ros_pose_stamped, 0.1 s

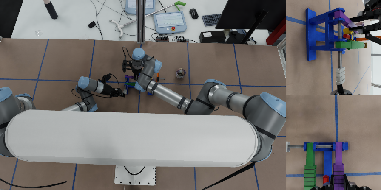R 596 17 104, 1 6 -100, 100 -2 1, 23. L 448 102 102, -3 -82 -58, -2 -58 82, 0. Camera -153 -25 1505, 40 -1 -92, 2 -100 1
right_pose: {position: {x: 0.5964, y: 0.0168, z: 0.1044}, orientation: {x: -0.715, y: -0.699, z: -0.025, w: 0.015}}
right_gripper: {position: 0.0230}
left_pose: {position: {x: 0.4480, y: 0.1025, z: 0.1021}, orientation: {x: 0.888, y: -0.017, z: -0.010, w: 0.459}}
left_gripper: {position: 0.0000}

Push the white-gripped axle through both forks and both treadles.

right_pose: {position: {x: 0.5965, y: 0.0169, z: 0.1045}, orientation: {x: -0.715, y: -0.699, z: -0.024, w: 0.015}}
right_gripper: {position: 0.0001}
left_pose: {position: {x: 0.4528, y: 0.1018, z: 0.1021}, orientation: {x: 0.888, y: -0.016, z: -0.009, w: 0.460}}
